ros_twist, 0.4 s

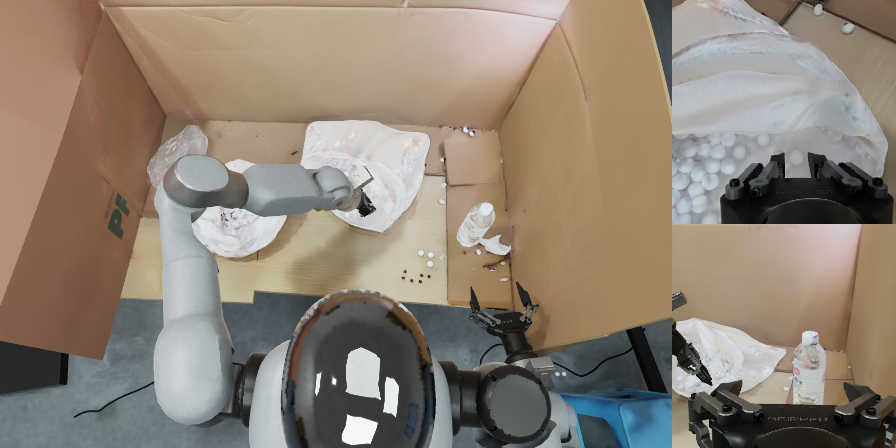R 256 -322 244, 95 15 -28, 15 -99 0, 102. L 535 -60 28, 26 -40 -88, -85 -53 0, 25. Camera -22 17 1274, 37 2 -93, 4 -100 0

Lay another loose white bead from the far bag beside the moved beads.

right_twist: {linear: {x: 0.000, y: 0.000, z: 0.000}, angular: {x: 0.00, y: 0.00, z: 0.00}}
right_gripper: {position: 0.102}
left_twist: {linear: {x: 0.002, y: -0.001, z: -0.017}, angular: {x: 0.01, y: 0.01, z: 0.01}}
left_gripper: {position: 0.004}
